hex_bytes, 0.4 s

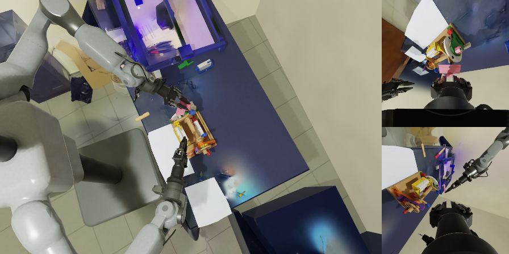R -22 1037 212, 19 25 95, -22 -93 29, 21. L -11 1095 379, 74 60 -29, 25 14 96, 27. Camera 1344, 0 97 25, 100 0 0

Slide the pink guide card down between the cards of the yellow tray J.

8D886687080690D68DC596DA6077908517487D7FFF
